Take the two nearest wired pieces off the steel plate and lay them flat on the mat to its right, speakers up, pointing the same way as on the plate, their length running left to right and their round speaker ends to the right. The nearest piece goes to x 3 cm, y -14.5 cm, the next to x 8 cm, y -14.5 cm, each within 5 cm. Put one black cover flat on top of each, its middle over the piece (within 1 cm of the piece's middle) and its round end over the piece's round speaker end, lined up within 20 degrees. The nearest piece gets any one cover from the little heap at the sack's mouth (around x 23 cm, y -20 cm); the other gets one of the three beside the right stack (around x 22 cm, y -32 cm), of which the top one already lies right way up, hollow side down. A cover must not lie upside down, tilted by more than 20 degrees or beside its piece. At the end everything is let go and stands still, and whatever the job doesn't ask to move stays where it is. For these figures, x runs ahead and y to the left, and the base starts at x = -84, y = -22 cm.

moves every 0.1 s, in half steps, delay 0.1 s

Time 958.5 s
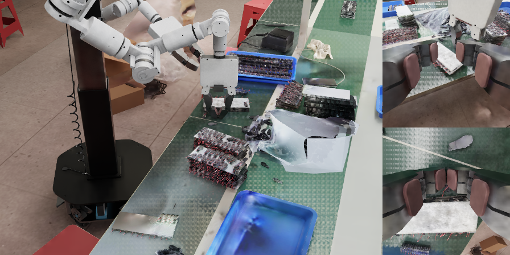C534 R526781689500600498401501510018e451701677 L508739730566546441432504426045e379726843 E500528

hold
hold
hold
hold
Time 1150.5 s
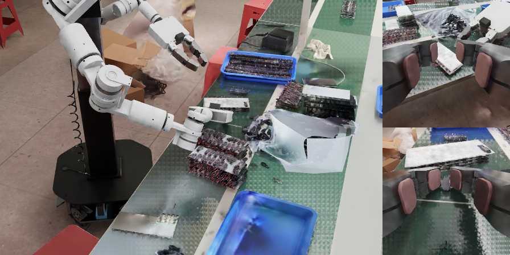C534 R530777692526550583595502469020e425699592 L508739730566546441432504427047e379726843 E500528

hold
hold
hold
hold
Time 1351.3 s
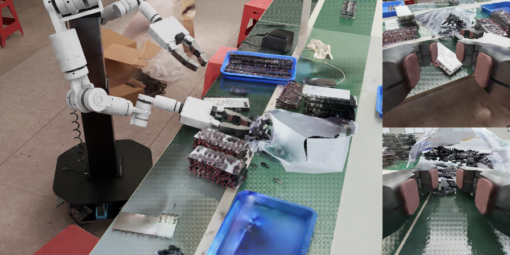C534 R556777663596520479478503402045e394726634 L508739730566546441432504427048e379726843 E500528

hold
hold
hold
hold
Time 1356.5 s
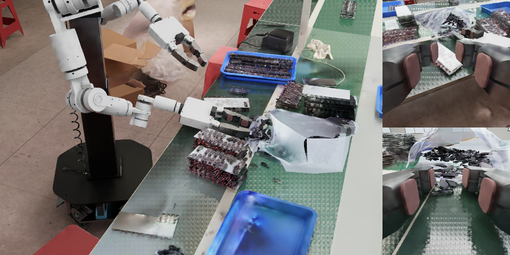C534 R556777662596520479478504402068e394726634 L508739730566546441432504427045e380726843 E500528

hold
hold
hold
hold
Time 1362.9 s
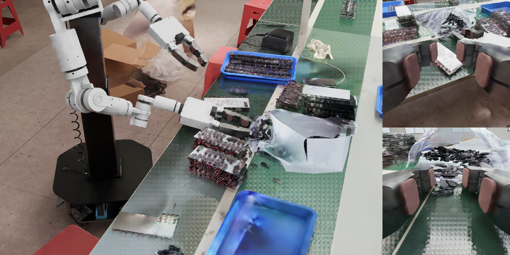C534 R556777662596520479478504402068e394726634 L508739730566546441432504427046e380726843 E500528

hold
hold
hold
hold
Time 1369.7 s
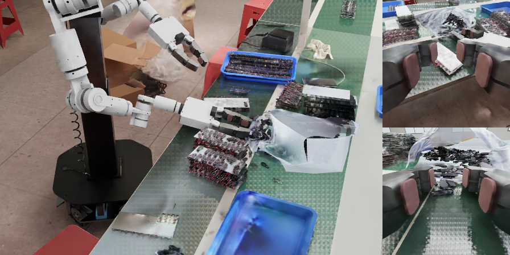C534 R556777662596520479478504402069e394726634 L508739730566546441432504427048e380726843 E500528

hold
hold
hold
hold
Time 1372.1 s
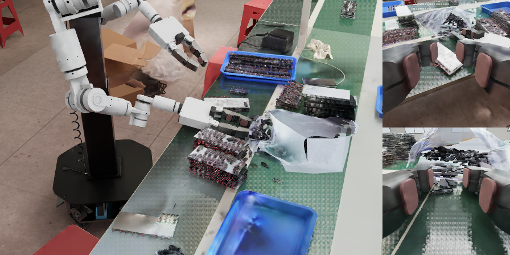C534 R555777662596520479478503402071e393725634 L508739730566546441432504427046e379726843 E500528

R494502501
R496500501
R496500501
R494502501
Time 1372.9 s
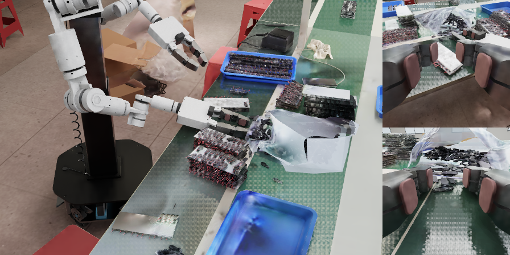C534 R554777663596520479478504402071e392725634 L508739730566546441432504427045e379726843 E500528

R496502499
R500500500
R504500501
hold
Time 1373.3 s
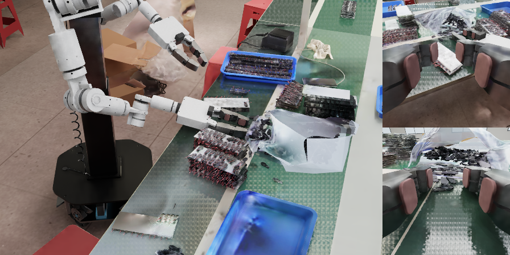C534 R553777663596520479478504402072e392725633 L508739730566546441432504427045e379726843 E500528

hold
hold
hold
hold
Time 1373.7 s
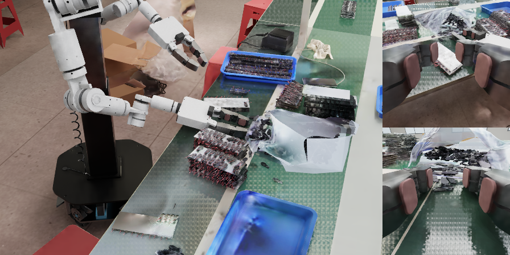C534 R553777663596520479478504402071e392725633 L508739730566546441432504427045e379726843 E500528

hold
hold
hold
hold
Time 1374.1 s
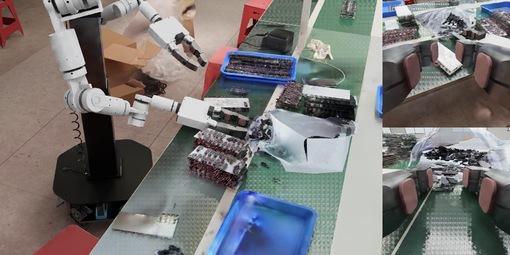C534 R553777663596520479478504402071e392725633 L508739730566546441432504427045e379726843 E500528

hold
hold
hold
hold
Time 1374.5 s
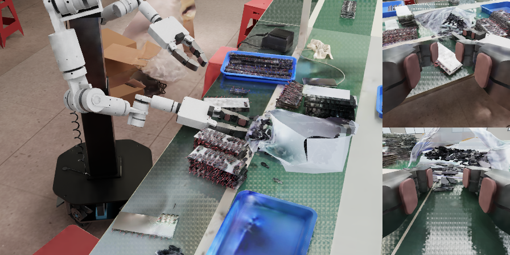C534 R553777663596520479478504402071e392725633 L508739730566546441432504427046e379726843 E500528

hold
hold
hold
hold
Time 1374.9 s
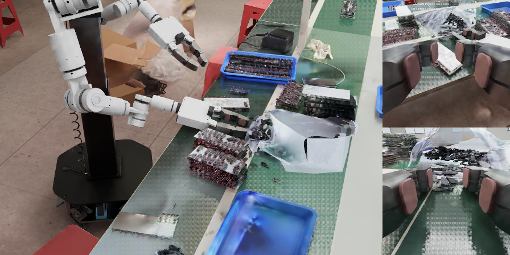C534 R553777663596520479478504402071e392725634 L508739730566546441432504427046e379726843 E500528

hold
hold
hold
hold
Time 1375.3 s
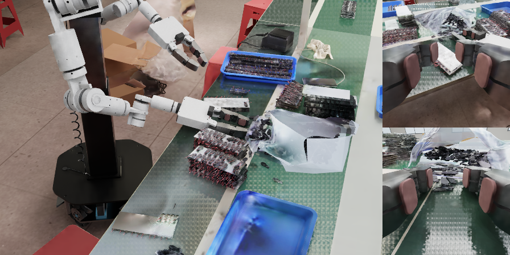C534 R553777663596520479478504402071e392725634 L508739730566546441432504427046e379726843 E500528

hold
hold
hold
hold
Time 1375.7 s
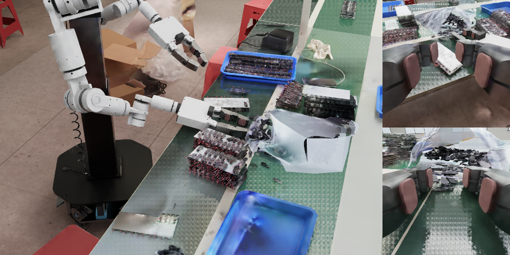C534 R553777663596520479478504402071e392725634 L508739730566546441432504427046e379726843 E500528

hold
hold
hold
hold
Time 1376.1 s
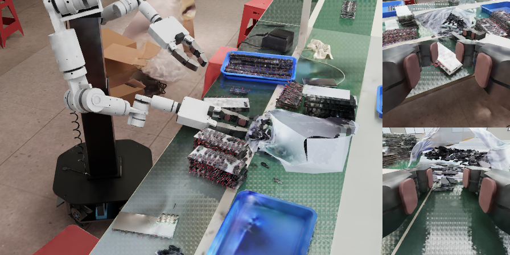C534 R553777663596520479478504402071e392725634 L508739730566546441432504427047e379726843 E500528

hold
hold
hold
hold
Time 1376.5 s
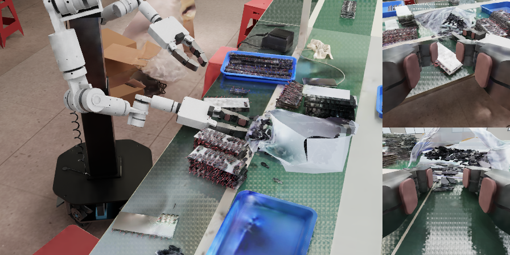C534 R553777663596520479478504402071e392725634 L508739730566546441432504427047e379726843 E500528

hold
hold
hold
hold
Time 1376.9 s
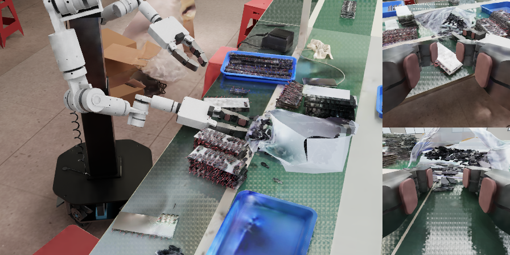C534 R553777663596520479478504402071e392725634 L508739730566546441432504427047e379726843 E500528

hold
hold
hold
hold
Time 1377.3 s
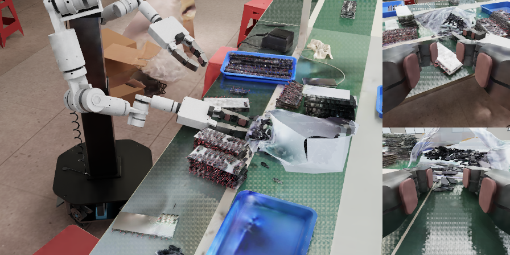C534 R553777663596520479478504402071e392725634 L508739730566546441432504427048e379726843 E500528

hold
hold
hold
hold
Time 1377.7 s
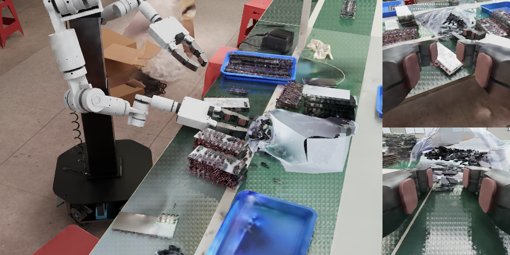C534 R553777663596520479478504402071e392725634 L508739730566546441432504427048e379726843 E500528

hold
hold
hold
hold
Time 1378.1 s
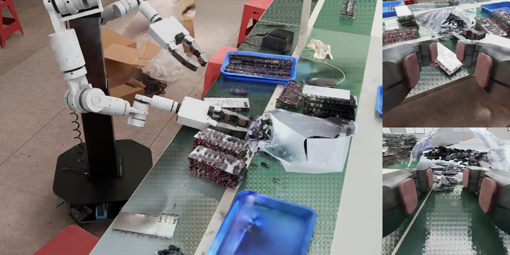C534 R553777663596520479478504402071e392725634 L508739730566546441432504427048e379726843 E500528

hold
hold
hold
hold
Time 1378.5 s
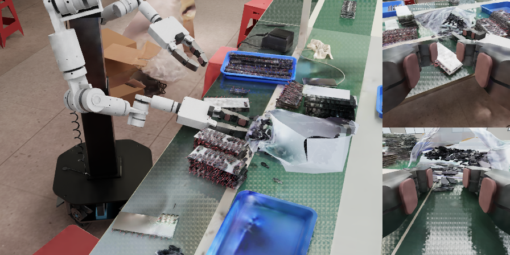C534 R553777663596520479478504402072e392725634 L508739730566546441432504427048e379726843 E500528

hold
hold
hold
hold
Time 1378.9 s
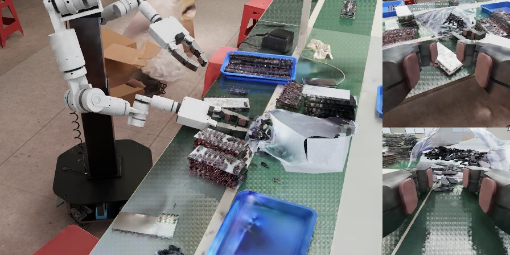C534 R553777663596520479478504402072e392725634 L508739730566546441432504427047e379726843 E500528

hold
hold
hold
hold
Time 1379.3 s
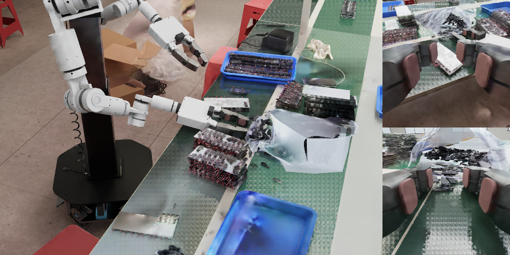C534 R553777663596520479478504402072e392725634 L508739730566546441432504427047e379726843 E500528

hold
hold
hold
hold
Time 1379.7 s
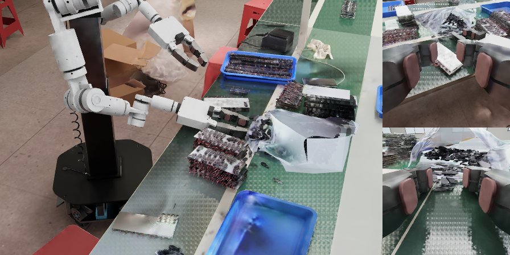C534 R553777663596520479478504402072e392725634 L508739730566546441432504427047e379726843 E500528

hold
hold
hold
hold
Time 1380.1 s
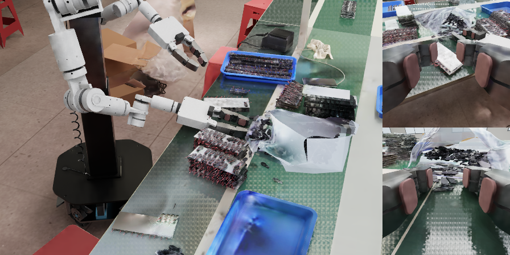C534 R553777663596520480478504402072e392725634 L508739730566546441432504427047e379726843 E500528

hold
hold
hold
hold
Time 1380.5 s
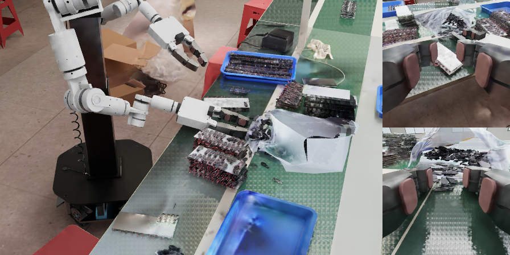C534 R553777663596520480478504402072e392725634 L508739730566546441432504427046e379726843 E500528

hold
hold
hold
hold
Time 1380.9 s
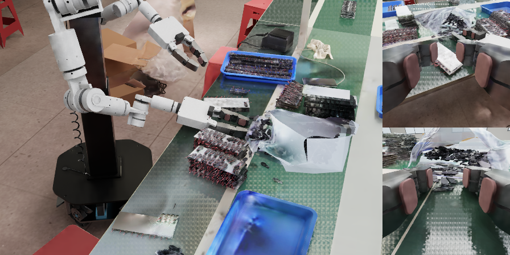C534 R553777663596520479478504402072e392725634 L508739730566546441432504427046e379726843 E500528

hold
hold
hold
hold
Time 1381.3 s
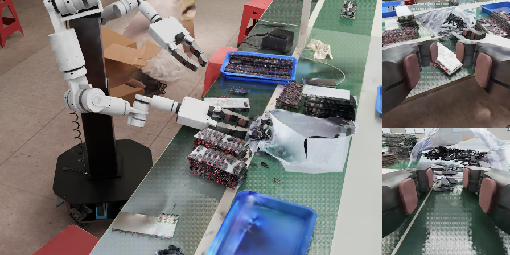C534 R553777663596520480478504402072e392725634 L508739730566546441432504427046e379726843 E500528

hold
hold
hold
hold
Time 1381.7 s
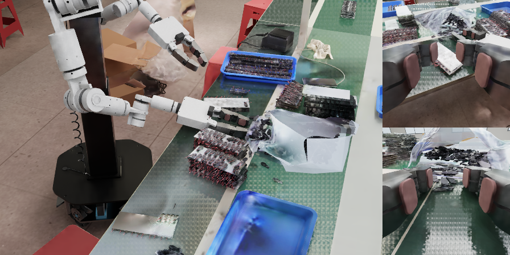C534 R553777663596520480478504402072e392725634 L508739730566546441432504427045e379726843 E500528

hold
hold
hold
hold
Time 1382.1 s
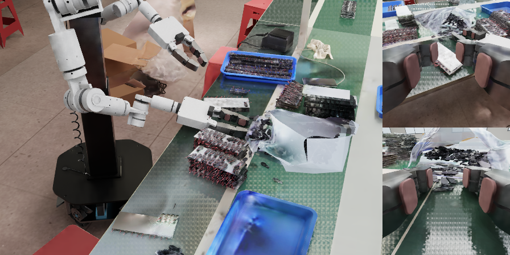C534 R553777663596520480478504402072e392725634 L508739730566546441432504427045e379726843 E500528

hold
hold
hold
hold
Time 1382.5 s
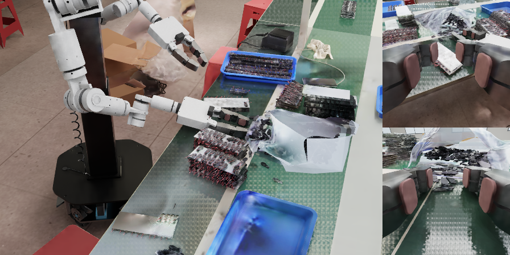C534 R553777663596520479478504402072e392725634 L508739730566546441432504427045e379726843 E500528

hold
hold
hold
hold
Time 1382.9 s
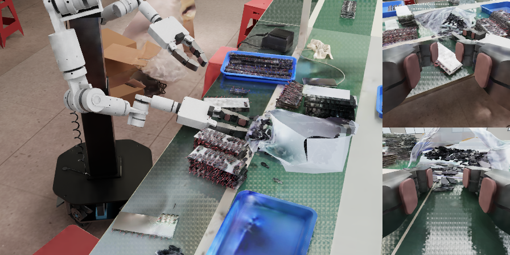C534 R553777663596520480478504402072e392725634 L508739730566546441432504427045e379726843 E500528

hold
hold
hold
hold
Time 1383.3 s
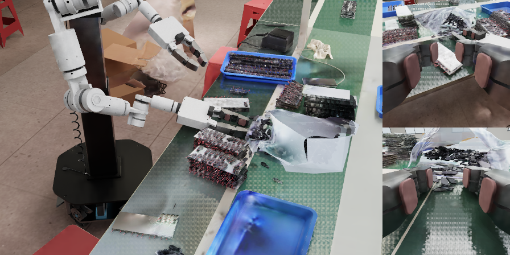C534 R553777663596520480478504402072e392725634 L508739730566546441432504427045e379726843 E500528

hold
hold
hold
hold
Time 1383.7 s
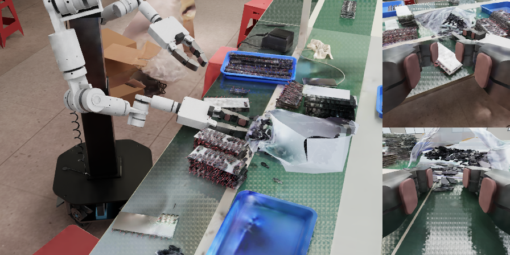C534 R553777663596520480478504402072e392725634 L508739730566546441432504427045e379726843 E500528

hold
hold
hold
hold
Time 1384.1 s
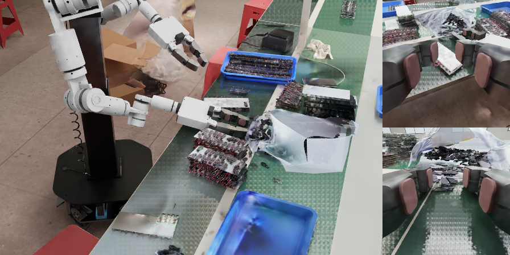C534 R553777663596520480478504402072e392725634 L508739730566546441432504427046e379726843 E500528

hold
hold
hold
hold
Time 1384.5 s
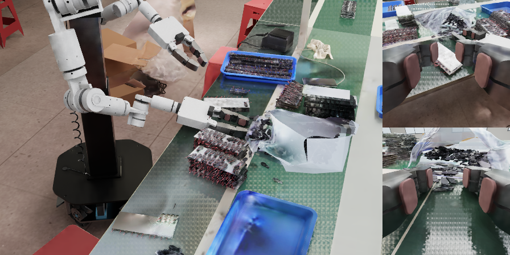C534 R553777663596520480478504402072e392725634 L508739730566546441432504427046e379726843 E500528

hold
hold
hold
hold
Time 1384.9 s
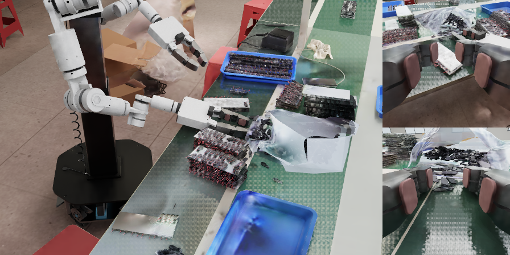C534 R553777663596520479478504402072e392725634 L508739730566546441432504427046e379726843 E500528

hold
hold
hold
hold
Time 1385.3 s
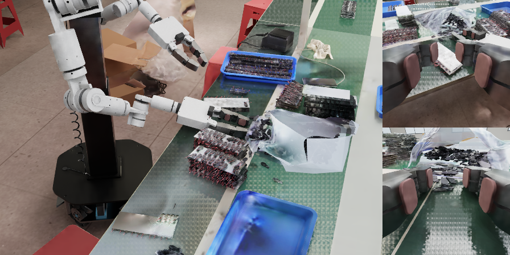C534 R553777663596520479478504402072e392725634 L508739730566546441432504427046e379726843 E500528

hold
hold
hold
hold
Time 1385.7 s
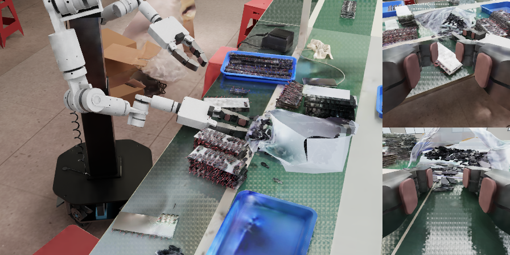C534 R553777663596520479478504402072e392725634 L508739730566546441432504427045e379726843 E500528

hold
hold
hold
hold
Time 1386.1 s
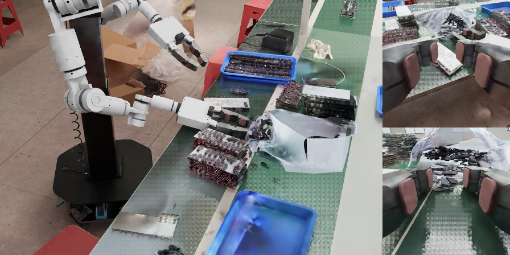C534 R553777663596520479478504402072e392725634 L508739730566546441432504427046e379726843 E500528

hold
hold
hold
hold
